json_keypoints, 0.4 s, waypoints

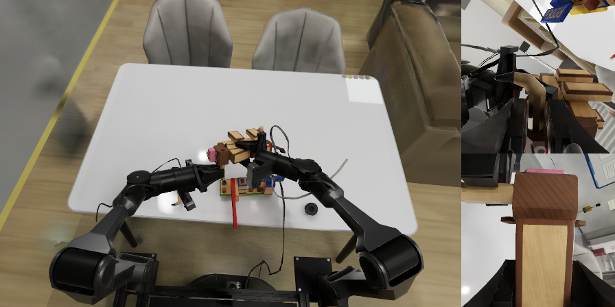R 321 14 254, 46 82 -33, 55 2 83, 31. L 260 72 243, 38 -90 -22, 74 43 -51, 13. Camera -101 13 960, 51 4 -86, 7 -100 0
{"right": {"points": [265.7, -84.8, 292.9, 307.0, 13.5, 232.3, 335.3, 14.7, 275.0]}, "left": {"points": [214.5, 179.7, 269.2, 271.9, 78.8, 234.4, 247.3, 64.4, 251.2]}}

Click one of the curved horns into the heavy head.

{"right": {"points": [258.3, -80.1, 269.8, 301.9, 17.7, 214.7, 312.7, 20.2, 231.4]}, "left": {"points": [218.6, 184.3, 283.3, 276.2, 80.6, 262.5, 260.7, 72.0, 271.8]}}
